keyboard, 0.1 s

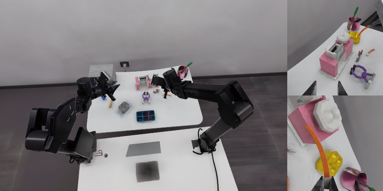R 115 787 504, -16 71 69, 26 -64 72, 8. L -158 725 448, 71 35 61, 65 0 -76, 22. Camera 931, -1 89 46, 100 2 0

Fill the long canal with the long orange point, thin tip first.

R> a10 r5 w4 i3 q5 l5 x8
